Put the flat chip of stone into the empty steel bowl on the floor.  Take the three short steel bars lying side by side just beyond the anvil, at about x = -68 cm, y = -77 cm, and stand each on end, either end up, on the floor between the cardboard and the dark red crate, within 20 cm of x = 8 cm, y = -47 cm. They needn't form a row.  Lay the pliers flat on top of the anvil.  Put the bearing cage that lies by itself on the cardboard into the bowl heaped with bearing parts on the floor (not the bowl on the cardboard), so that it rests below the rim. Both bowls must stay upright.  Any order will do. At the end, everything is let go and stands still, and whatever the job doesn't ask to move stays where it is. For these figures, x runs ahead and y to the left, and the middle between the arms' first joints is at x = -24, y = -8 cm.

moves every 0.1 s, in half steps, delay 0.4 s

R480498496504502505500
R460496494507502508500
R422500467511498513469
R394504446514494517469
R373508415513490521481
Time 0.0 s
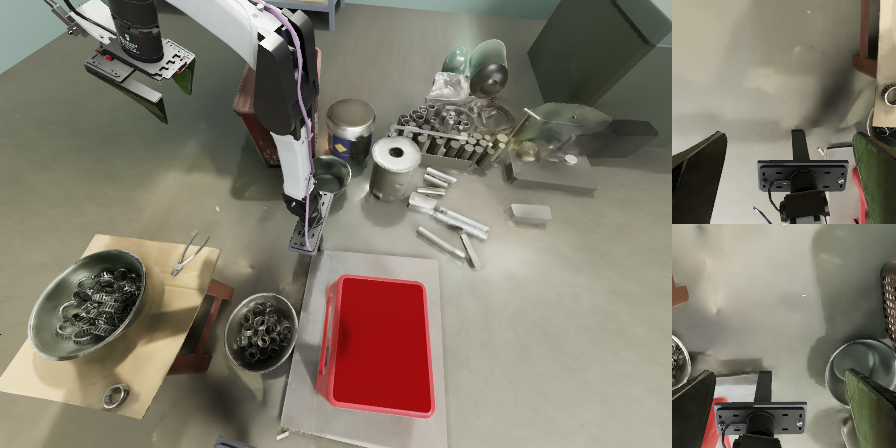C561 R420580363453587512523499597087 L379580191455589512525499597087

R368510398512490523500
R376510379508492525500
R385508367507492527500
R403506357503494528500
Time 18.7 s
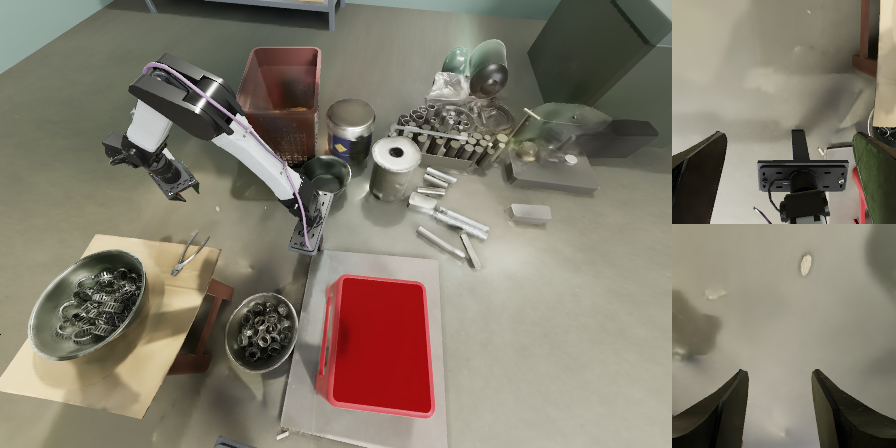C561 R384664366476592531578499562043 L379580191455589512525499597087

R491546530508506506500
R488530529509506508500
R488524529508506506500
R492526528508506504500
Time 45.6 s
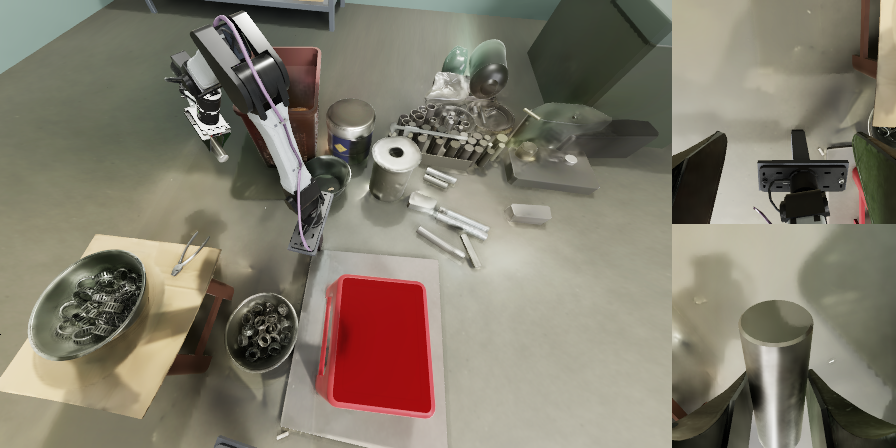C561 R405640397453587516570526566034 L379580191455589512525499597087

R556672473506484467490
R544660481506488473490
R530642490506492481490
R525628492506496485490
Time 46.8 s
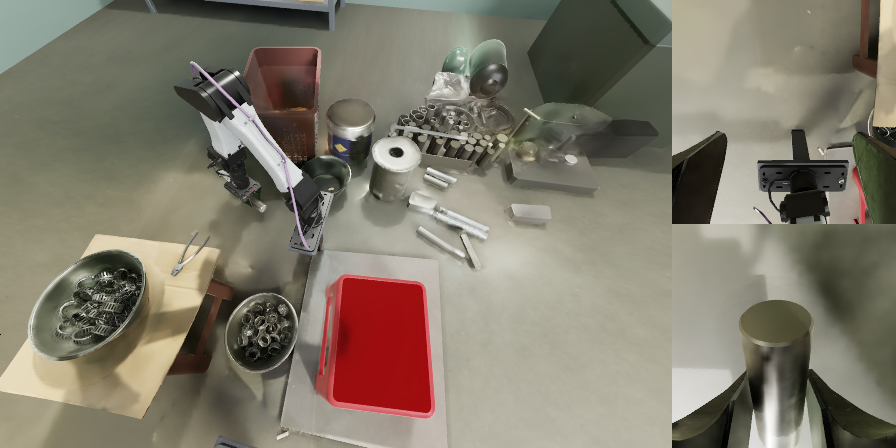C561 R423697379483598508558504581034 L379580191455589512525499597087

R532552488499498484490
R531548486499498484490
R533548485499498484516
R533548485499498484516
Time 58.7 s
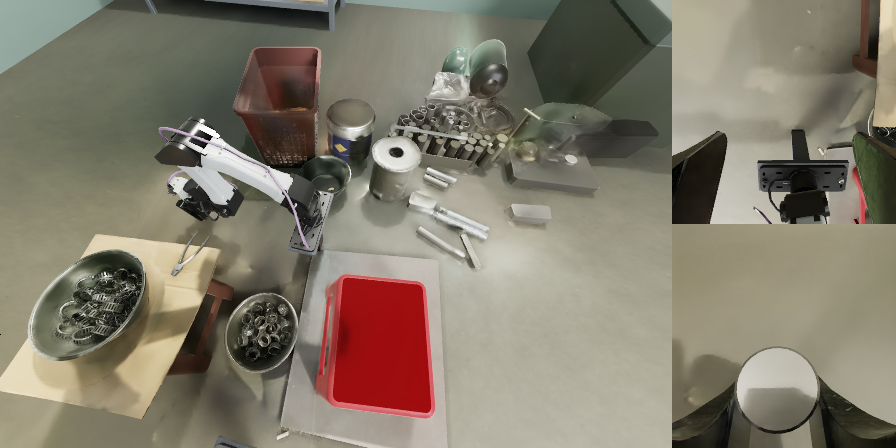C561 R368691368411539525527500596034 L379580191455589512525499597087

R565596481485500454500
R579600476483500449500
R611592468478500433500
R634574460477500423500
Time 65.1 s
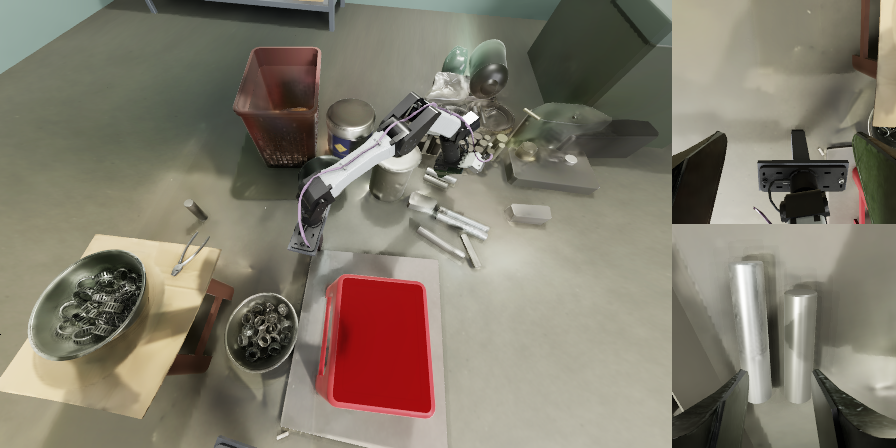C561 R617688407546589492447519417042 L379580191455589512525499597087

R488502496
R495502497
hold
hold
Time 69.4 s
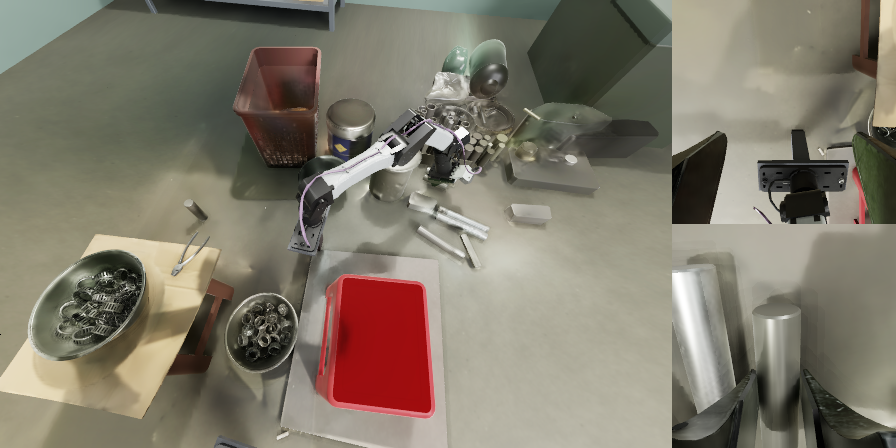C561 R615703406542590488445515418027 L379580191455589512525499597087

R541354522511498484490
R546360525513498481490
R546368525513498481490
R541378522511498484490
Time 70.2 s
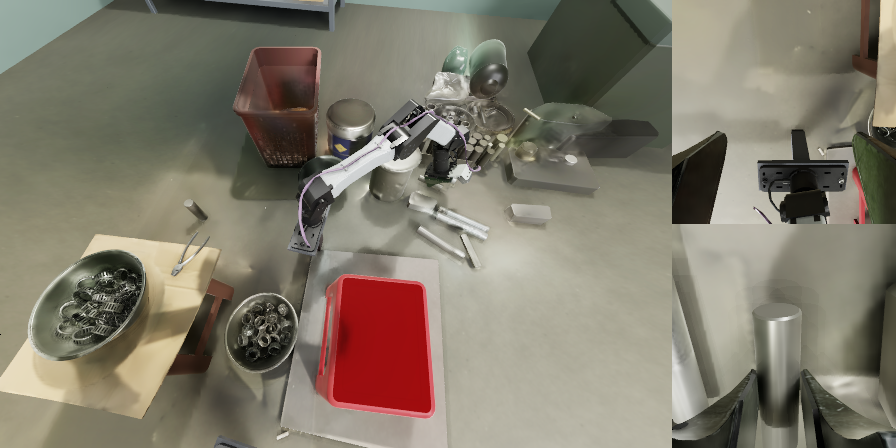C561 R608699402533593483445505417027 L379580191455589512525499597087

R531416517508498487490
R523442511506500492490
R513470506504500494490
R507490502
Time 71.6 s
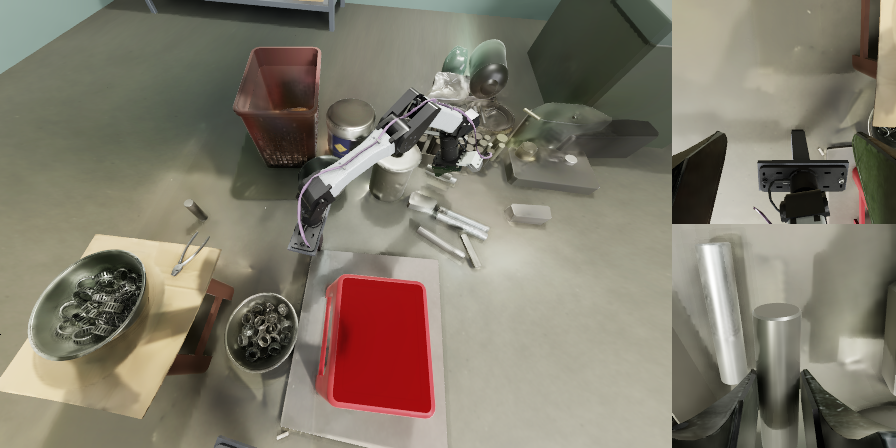C561 R612685404539591487446511417027 L379580191455589512525499597087

R503498501
R503500501
hold
R502488506502498499490
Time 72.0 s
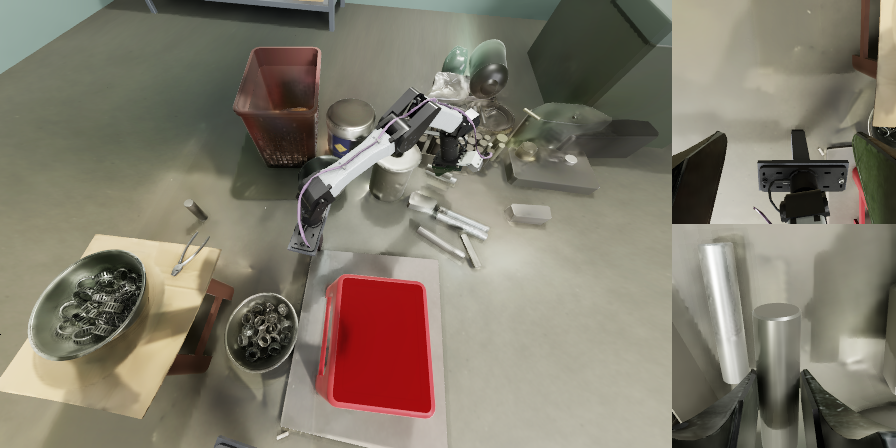C561 R612685404539591487446512417027 L379580191455589512525499597087

R502474512501496497490
R496442527504492494490
R493412536505490490490
R474374555507484489490
R458354571509478489490
R426354575506472494490
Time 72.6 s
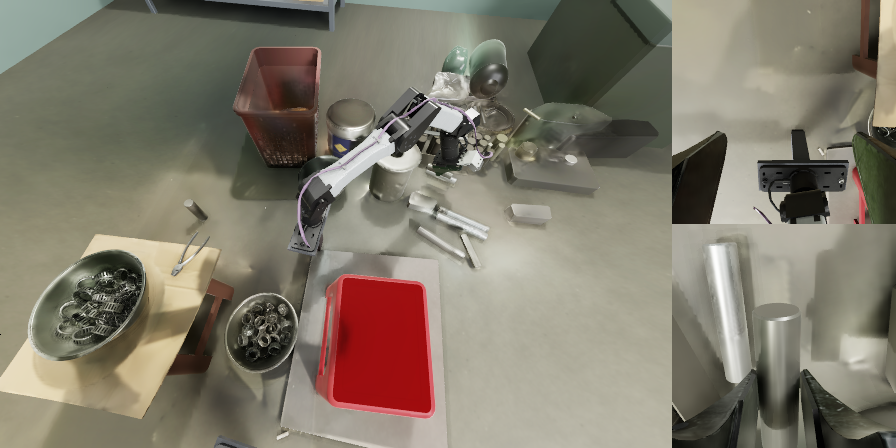C561 R612684405540591488446513417027 L379580191455589512525499597087

R400368568502470499490
R369398551497468509490
R351422538492466515490
R330452520487464523490
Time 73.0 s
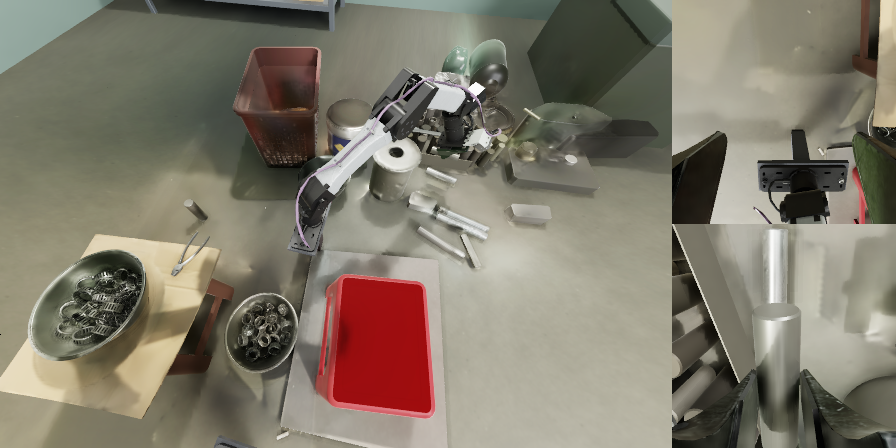C561 R611663413548588496454522414027 L379580191455589512525499597087

R320466509483464526490
R311486495478464530490
R307496483476464531490
R307512464471464535490
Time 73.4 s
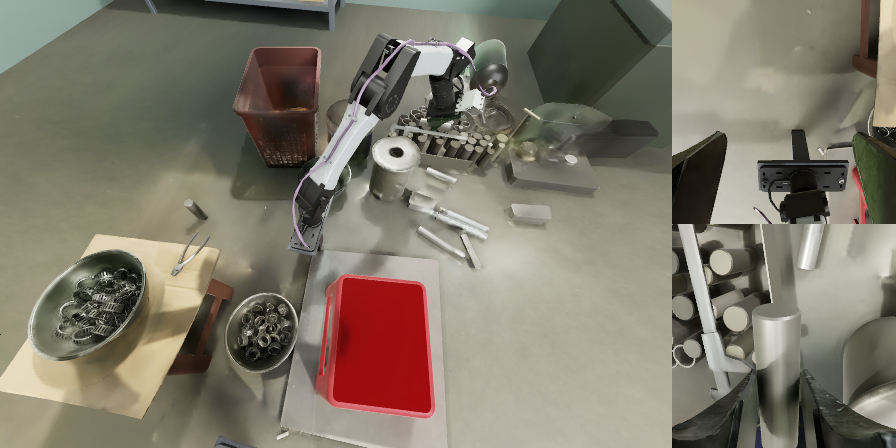C561 R592641423549587507469524408027 L379580191455589512525499597087

R307522452468466536490
R312532435464468539490
R313536423462468540490
R316540409458468539490
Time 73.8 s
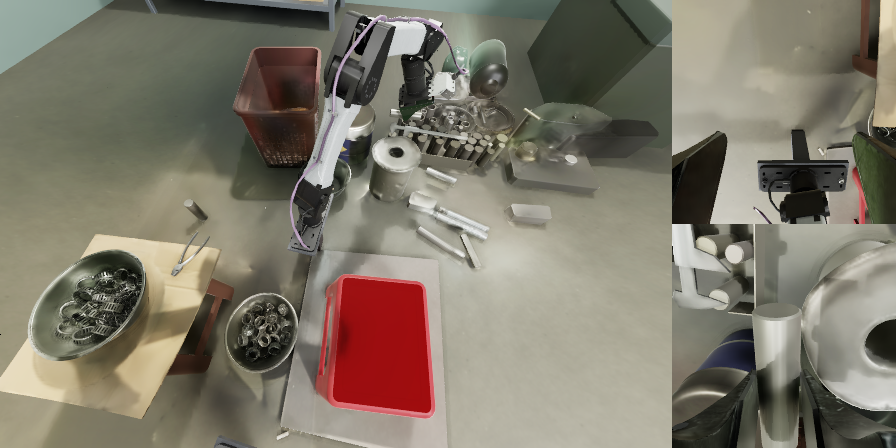C561 R564634424538592509485516402027 L379580191455589512525499597087

R318542395456468540490
R322544386454468538490
R325544378452470539490
R329546371452470539490
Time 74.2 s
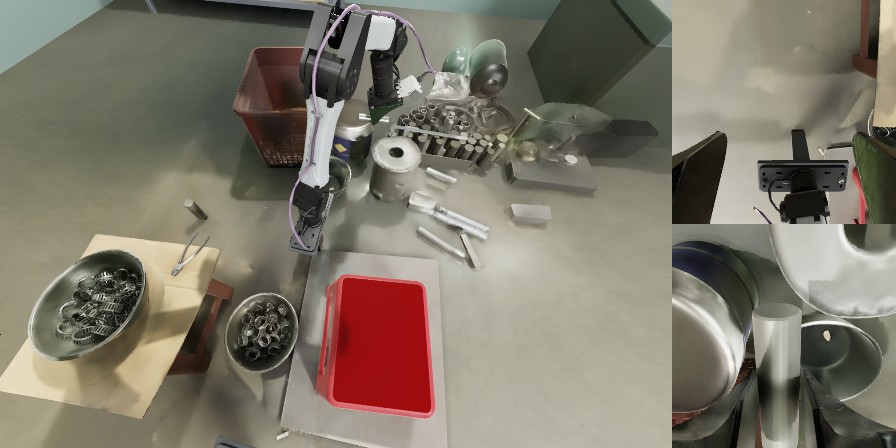C561 R536635418525597504502504400027 L379580191455589512525499597087

R332548368451472537490
R334552365453470536490
R335554369457470535490
R341562375464460533490
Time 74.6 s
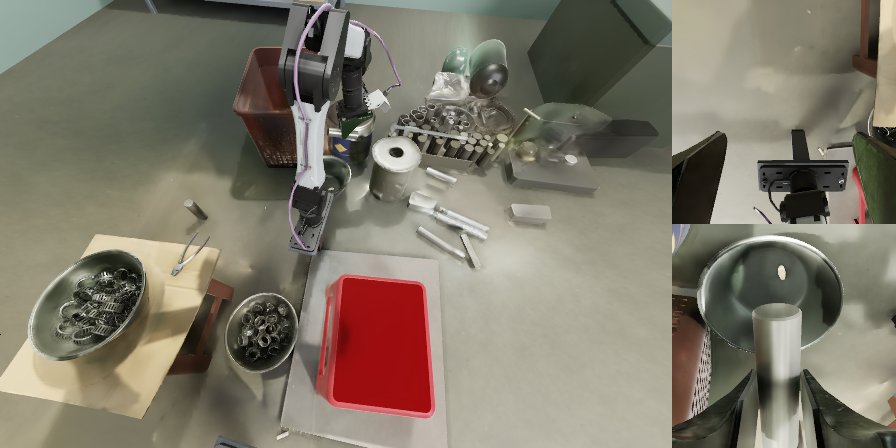C561 R511640406513599494521492403027 L379580191455589512525499597087

R348568382473452532490
R361576390485432530490
R373580396492418532490
R394580415501400529490
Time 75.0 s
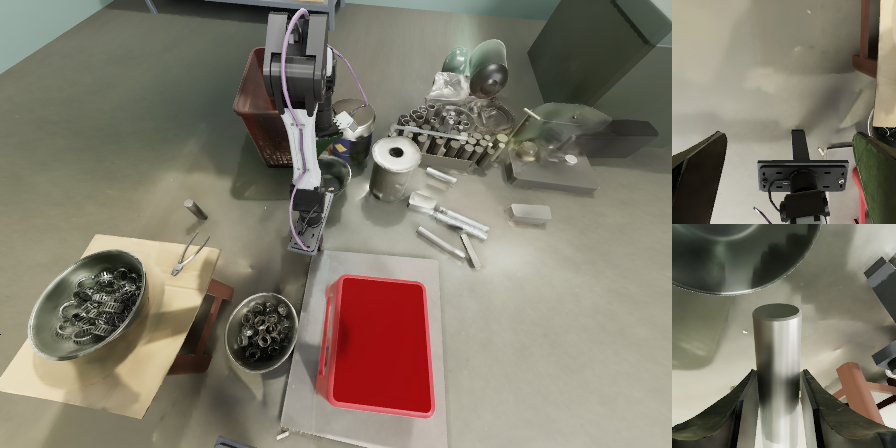C561 R486648390503598483544483412027 L379580191455589512525499597087

R411578433509388529490
R424576455518380523490
R434578467523376520490
R436576485530378513490
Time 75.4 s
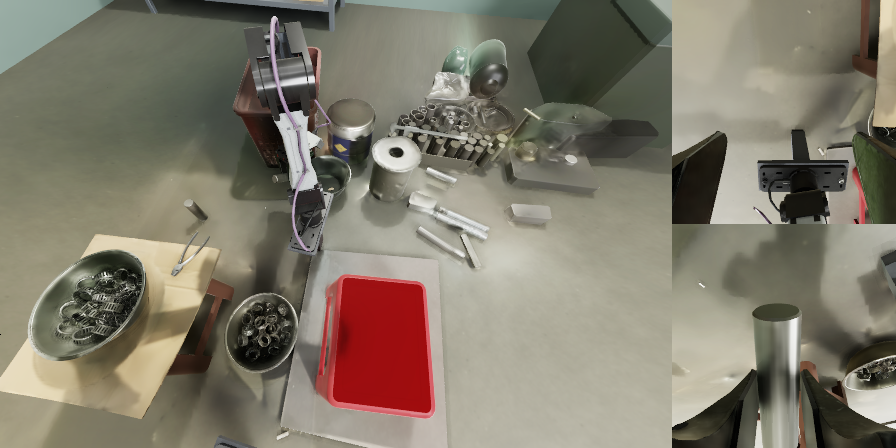C561 R464660377498599484577491437027 L379580191455589512525499597087

R435574500537380511490
R425568521547384508490
R418564533555388507490
R414564539555402507490
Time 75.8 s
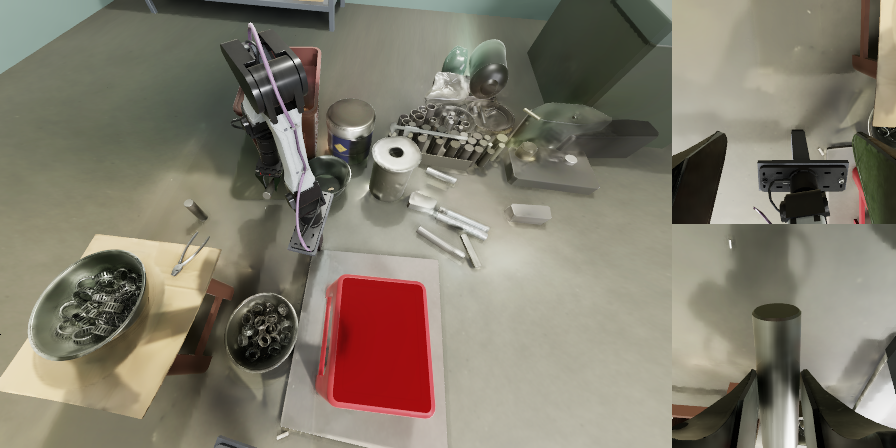C561 R448668374490599501599511494027 L379580191455589512525499597087

R416566538555414507490
R437582527542436505490
R455592517532454502490
R484604503518474496490
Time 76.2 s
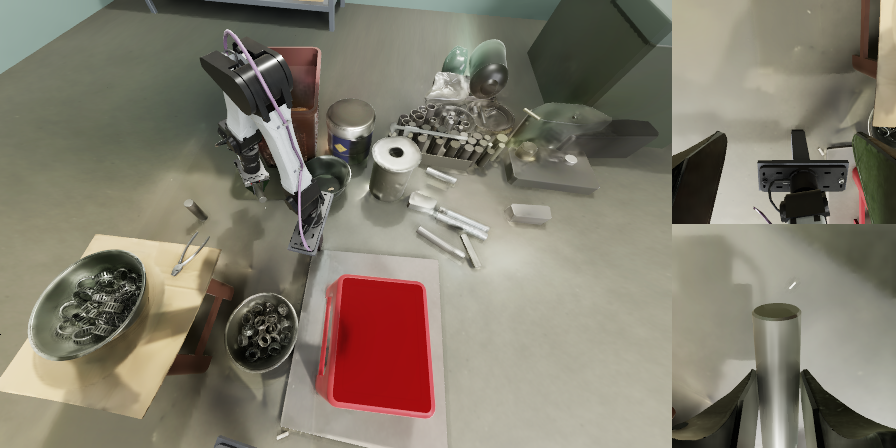C561 R433674377474595518583513554027 L379580191455589512525499597087

R504608494506488492490
R515602489501494491490
R518594490499498490490
R515580493499498492490
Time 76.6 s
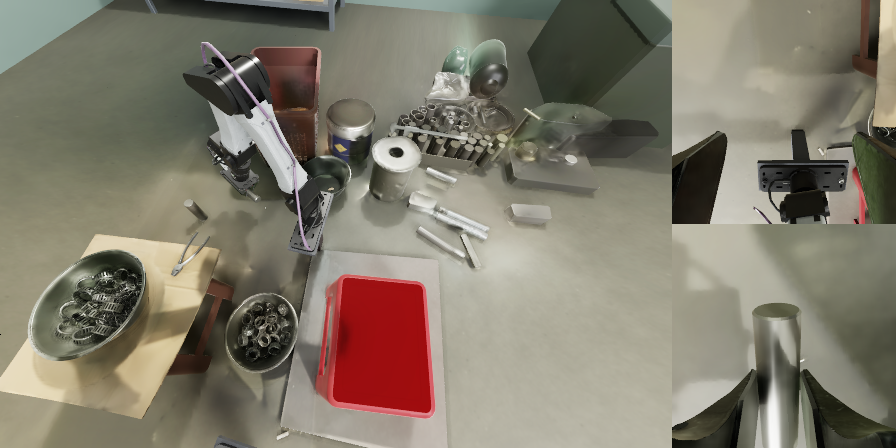C561 R421683381461589526561504579027 L379580191455589512525499597087

R511570494500498494490
R509560495500498494490
R511556494500498494490
R514552491499498492490
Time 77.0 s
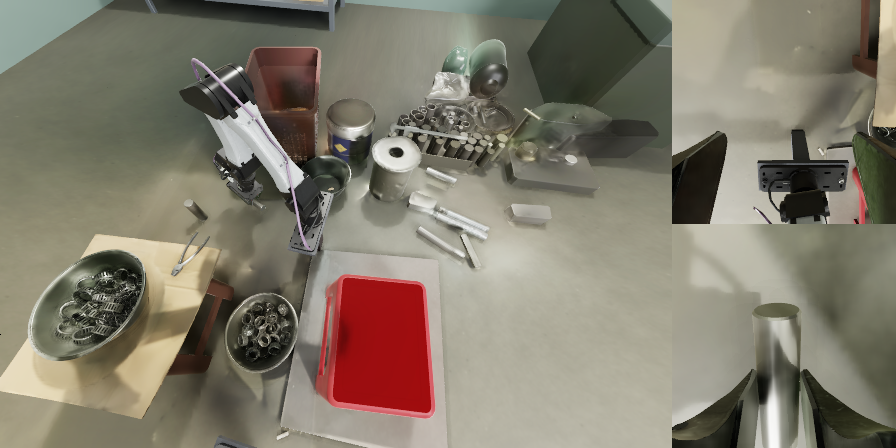C561 R423695380464590524558502581027 L379580191455589512525499597087

R519548487497498490490
R521544487497498490490
R521540487497498490490
R521538487497498490516
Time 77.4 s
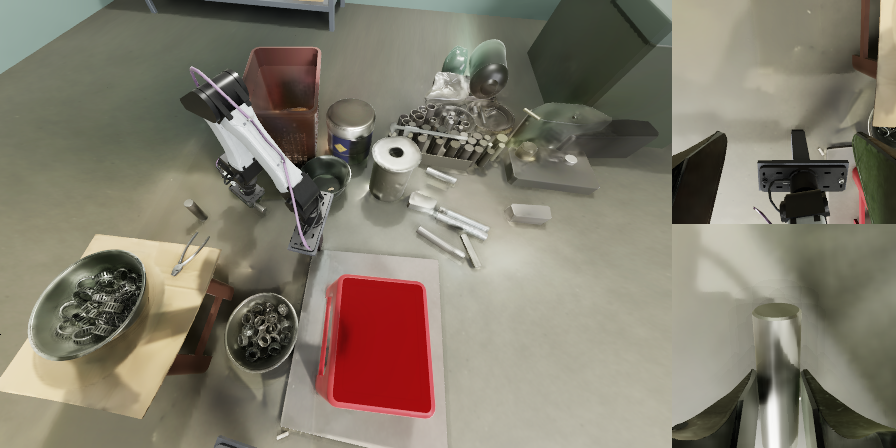C561 R422700380463590524558502581027 L379580191455589512525499597087

R521538487497498490516
R524540484496498489513
R534544476492498484500
R553544464487500475500
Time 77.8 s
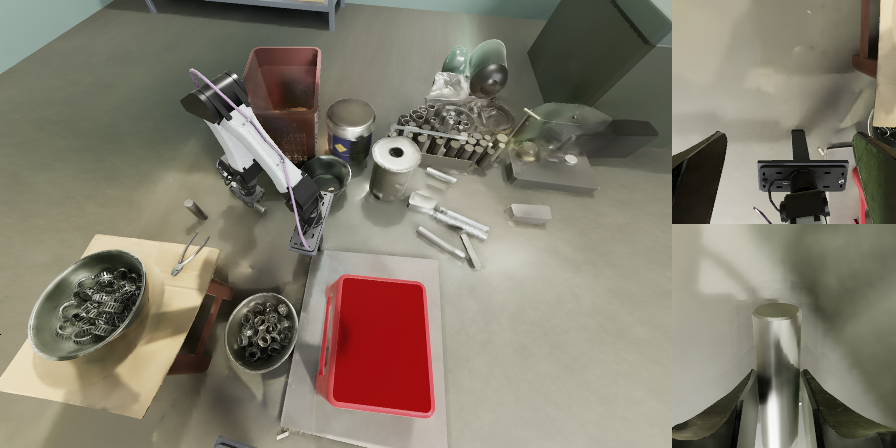C561 R422701380463590524558502581028 L379580191455589512525499597087

R565544455481500468500
R582540443469498451500
R595534435460498437500
R593520438450498426500
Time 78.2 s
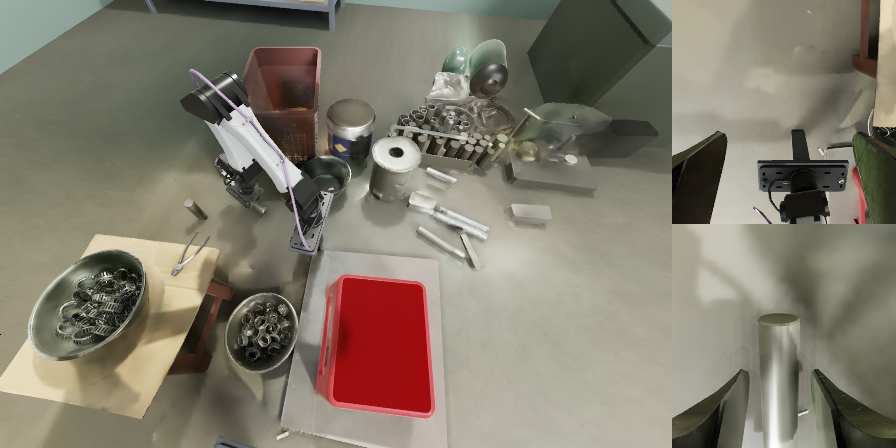C561 R420700382461588526558502581042 L379580191455589512525499597087

R593508438445498417500
R586502442442498414500
R591504438438498409500
R598520434437498405500
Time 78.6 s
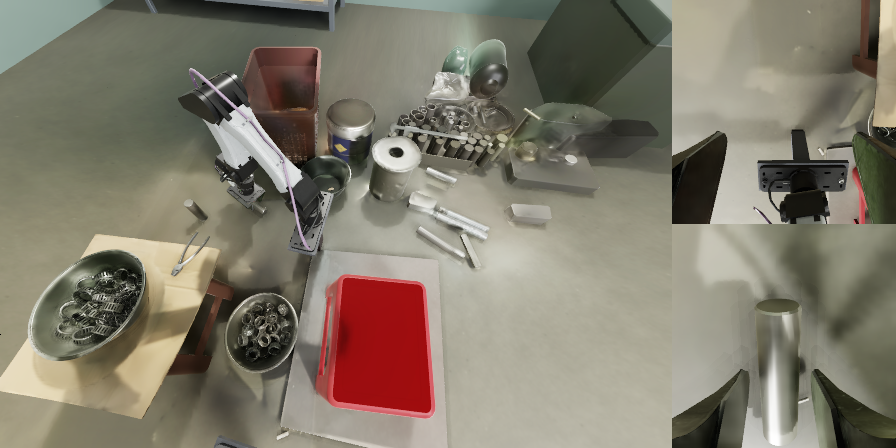C561 R422701380472594519558501581042 L379580191455589512525499597087

R602524431437498405500
R589528439446498419500
R577528447457498432500
R572532451466498448500
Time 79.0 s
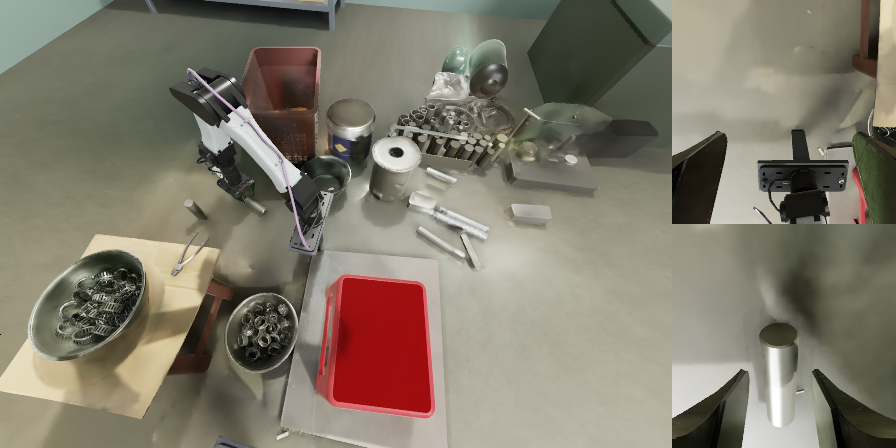C561 R416698384491600504558501581042 L379580191455589512525499597087

R567536455474498460500
R574532450477498463500
R576530450478498465500
R576528450478498465500
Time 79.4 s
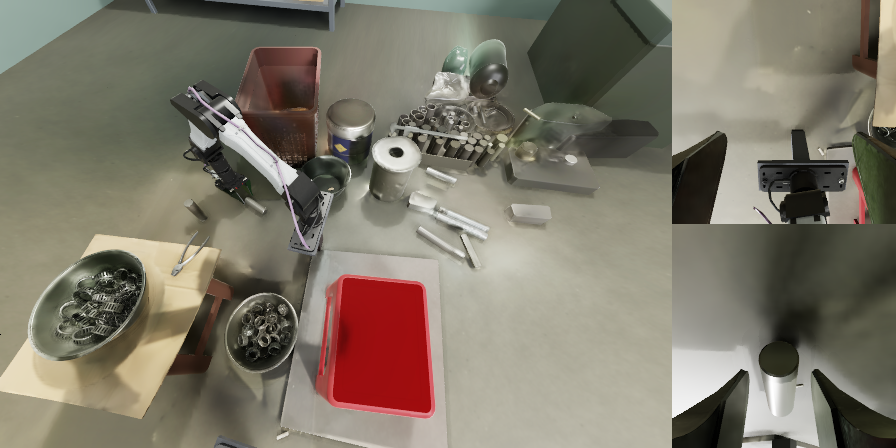C561 R414701386511599490558501581042 L379580191455589512525499597087

R576528450481498466500
R576528450481498466500
R576530448481498466500
R570526452481498468500
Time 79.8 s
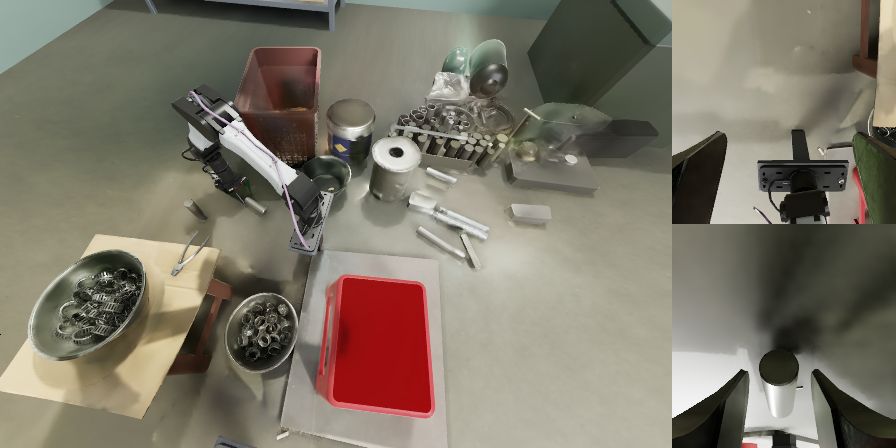C561 R413701386514598489558501581042 L379580191455589512525499597087

R558516460483498474500
R537502473488500483500
R518494486493500492500
R508496493
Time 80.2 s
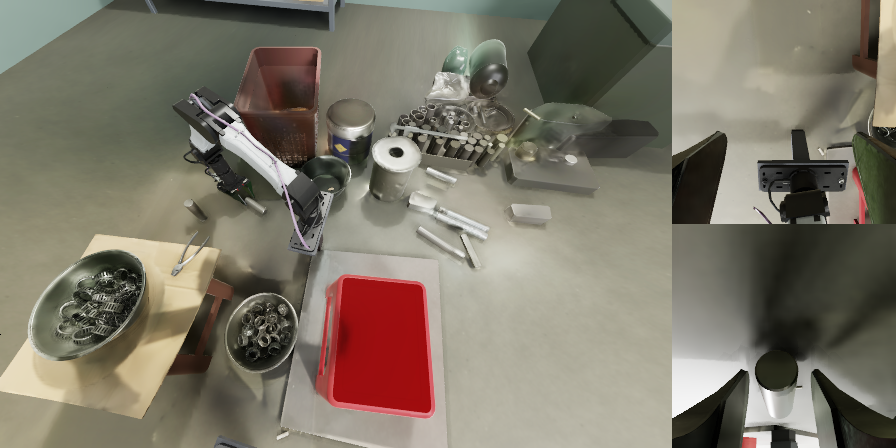C561 R417704384519597486558500581042 L379580191455589512525499597087

R504498494
R503500497
hold
hold
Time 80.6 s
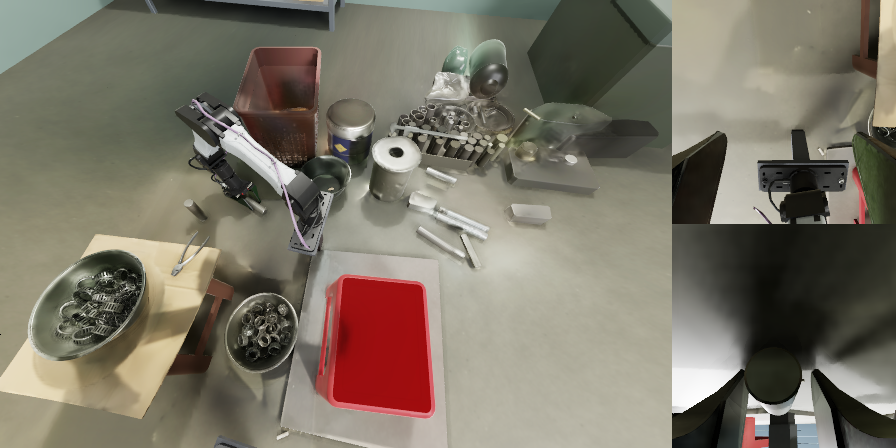C561 R422705381527594481558500581042 L379580191455589512525499597087

hold
R499500498
R497502497
R497506497
R494512496
R497514497
R496514499
R492510502
R492510502
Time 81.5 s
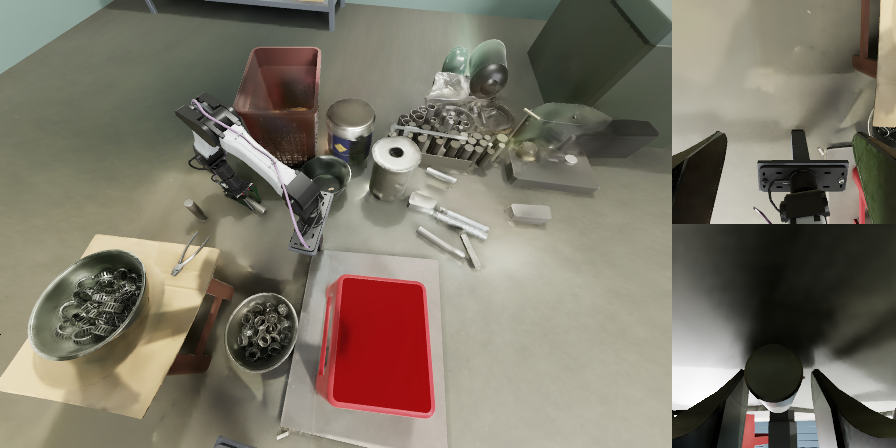C561 R423705380528594480558500582042 L379580191455589512525499597087

R492508502501500502469
R492508502501500502469
R492508501501502502481
R492508502503502503485
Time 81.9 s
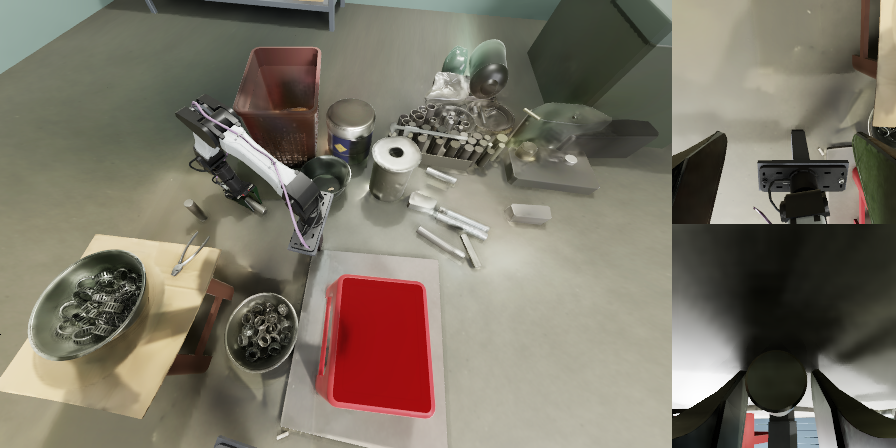C561 R423706379529594480558500582042 L379580191455589512525499597087

R496498499501502502485
R497490499500502500485
R499462498
R501436496
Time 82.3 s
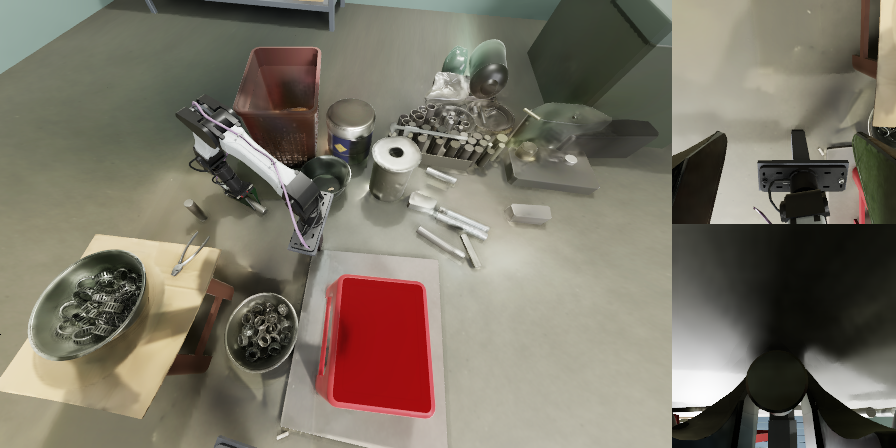C561 R423706379529593480558500582027 L379580191455589512525499597087

R490400503504500505490
R480366511508500512490
R448344534523500532490
R426338552535502550490
R414348560545502565490
R406366567552502576490
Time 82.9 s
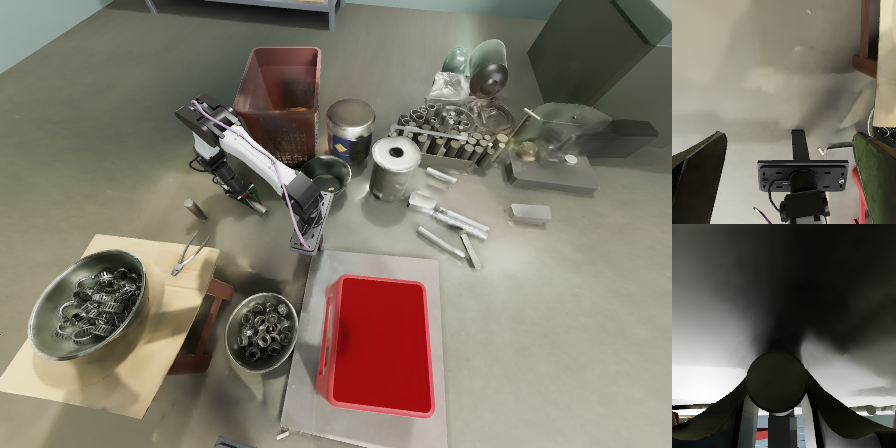C561 R424703379529593480557500582027 L379580191455589512525499597087

R404376565556502581490
R398376569557502584490
R383380568559500590490
R368380566561498596490
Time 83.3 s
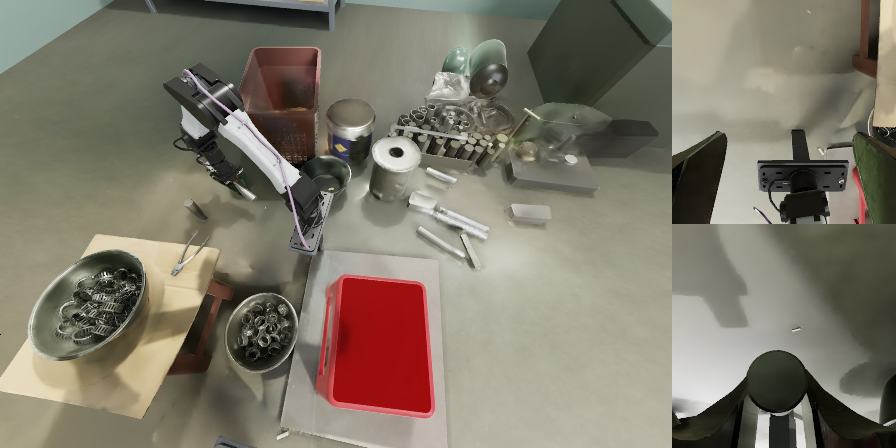C561 R416684384508600495557500582027 L379580191455589512525499597087

R352390555562494600490
R340392546561490602490
R335390542561490604490
R332378540561490610490
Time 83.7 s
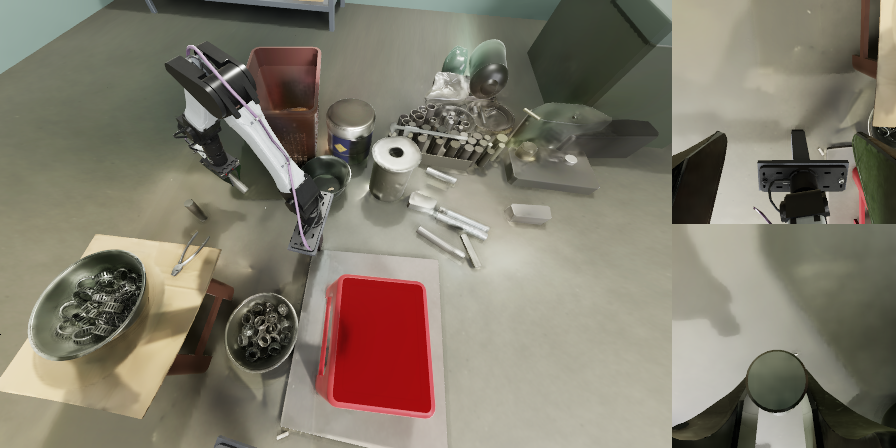C561 R410674388479597515557500582027 L379580191455589512525499597087

R333374538560490611490
R340382533557490610490
R362406522551490599490
R378418513546490590490
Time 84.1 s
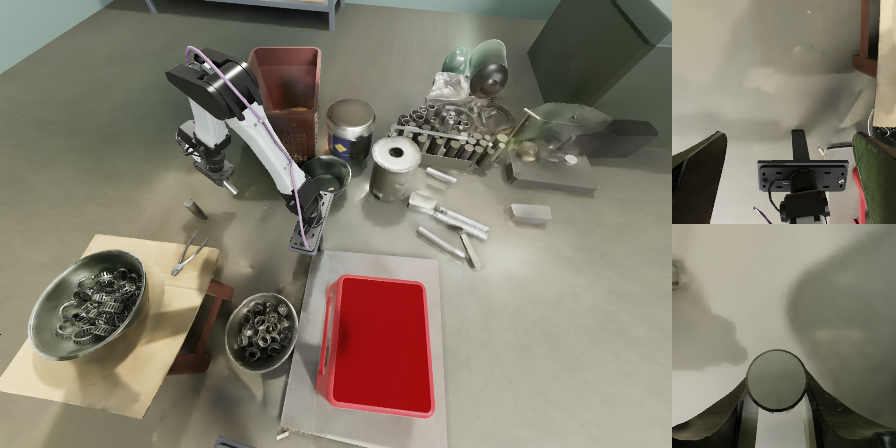C561 R399674387451582529551500586027 L379580191455589512525499597087

R401424512536492572490
R418424514528494558490
R428398526524498555490
R429382534524500553490
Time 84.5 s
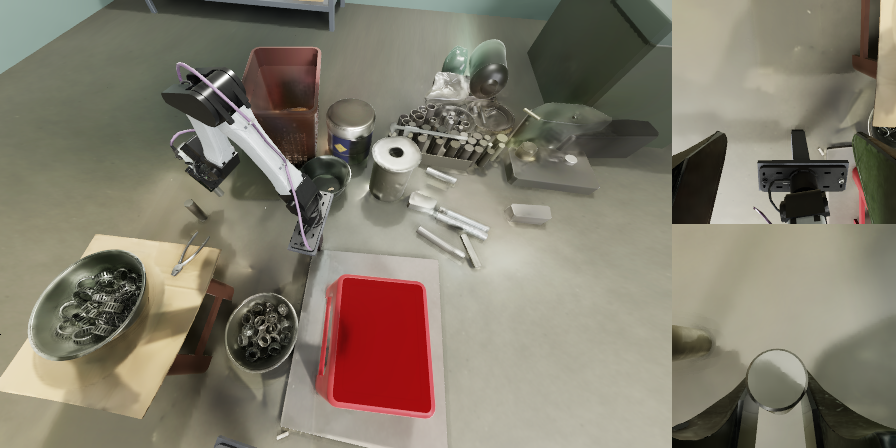C561 R387675386432564536546500589027 L379580191455589512525499597087

R432378535523500551490
R433380533523500549490
R437384531522500548490
R437384531522500548490
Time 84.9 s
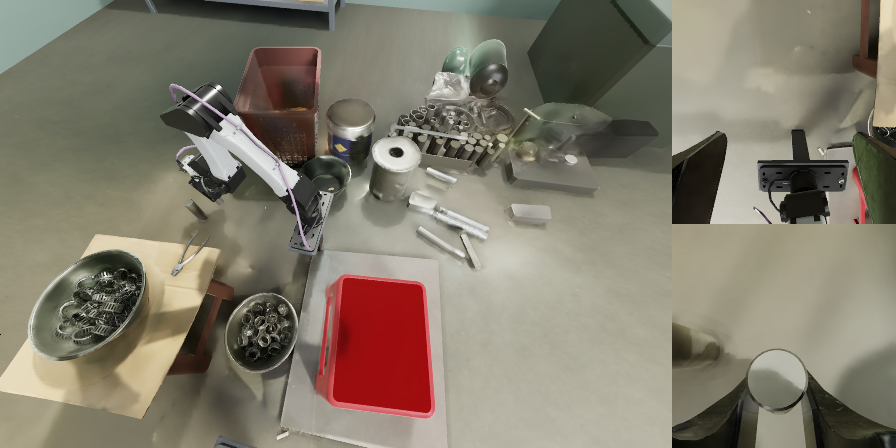C561 R384684383426557535543500590027 L379580191455589512525499597087

R440388530521500546490
R446396528518500542490
R451404524517500539490
R457412523515500533490
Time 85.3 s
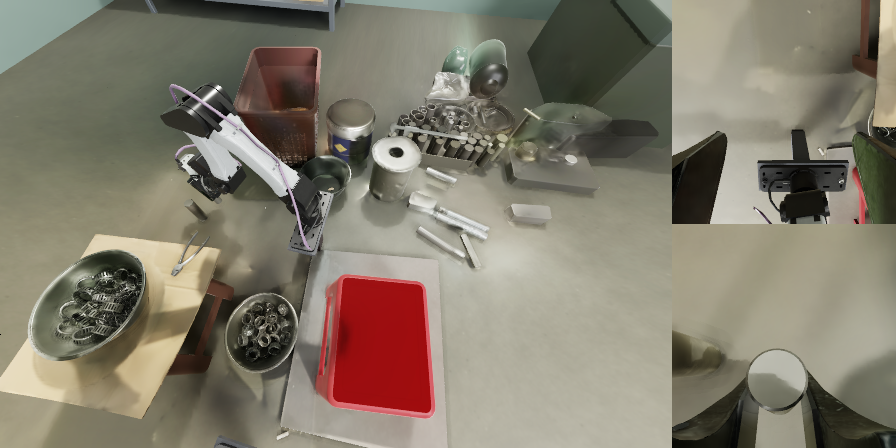C561 R383683383424554536543500590027 L379580191455589512525499597087

R464426518514500529490
R473444515509502522490
R482464510508502516490
R489480506506500511490
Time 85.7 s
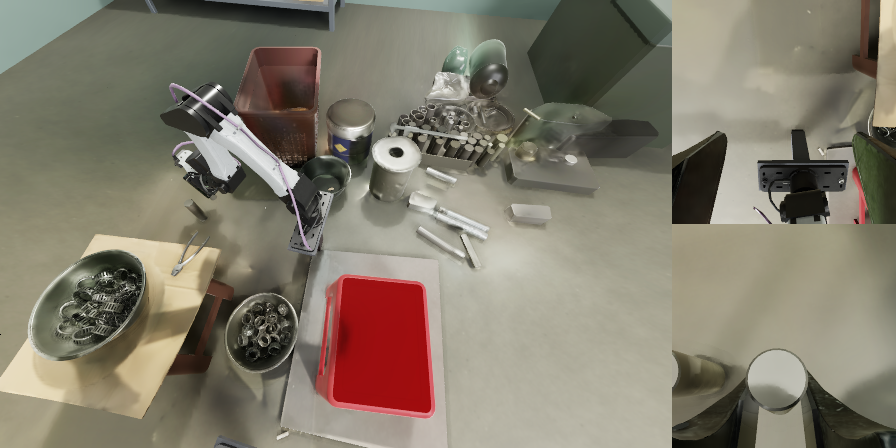C561 R380678385420547537543500590027 L379580191455589512525499597087

R492486502502500508490
R496492501
hold
hold
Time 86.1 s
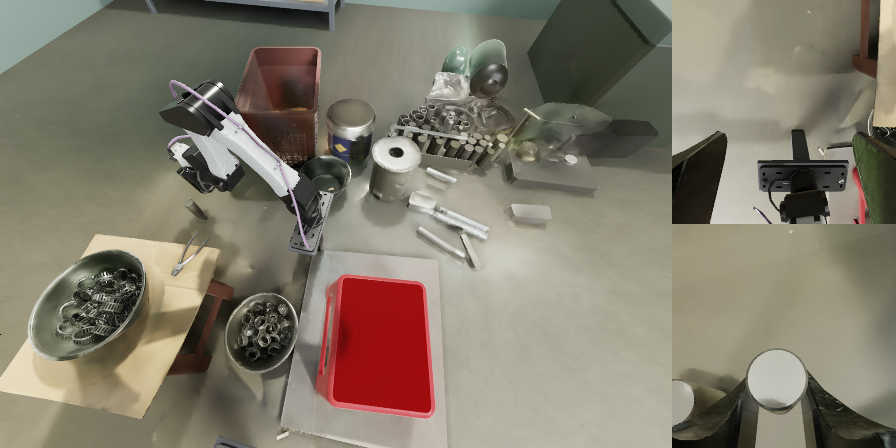C561 R376671387416538539543500591027 L379580191455589512525499597087

R502504499
R502504499
R502504499
R502504499
